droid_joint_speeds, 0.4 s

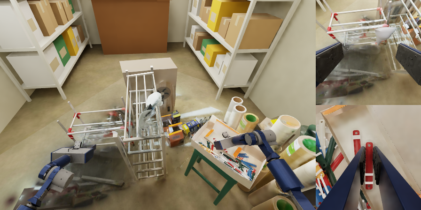R joints -75 67 80 -80 17 62 -8, 623 -400 478, 51 -6 -86, 21 -96 19, 11. L joints -78 -88 106 -102 18 45 -22, 574 382 500, 74 1 -67, -1 -100 -2, 86. Torso joints 323. Base. Camera 119 -1 1243, 74 -1 -68, 0 -100 2

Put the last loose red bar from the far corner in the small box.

[0.00, 0.01, 0.00, 0.02, -0.01, -0.01, 0.00, 0.70, 0.00, 0.00, 0.00, 0.00, 0.00, 0.00, 0.00, 0.00, 0.000, 0.000, 0.000, -0.003]
